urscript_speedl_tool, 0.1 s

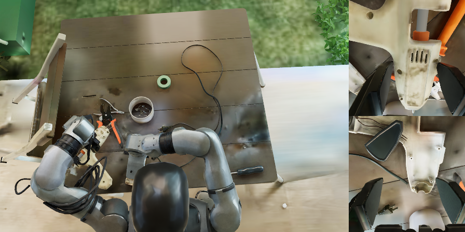R -116 913 167, 0 100 0, -98 0 20, 65. L -289 887 196, -9 99 -5, -77 -3 64, 52. Camera 976, -1 95 31, 100 1 0

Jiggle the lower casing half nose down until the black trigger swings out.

speedl(in_tool([0.000, -0.089, 0.001, -0.01, -0.02, -0.10]), a=5) # right
rq_move(49) # right
speedl(in_tool([0.000, 0.000, 0.000, 0.00, 0.00, 0.00]), a=5) # left
rq_move(220) # left
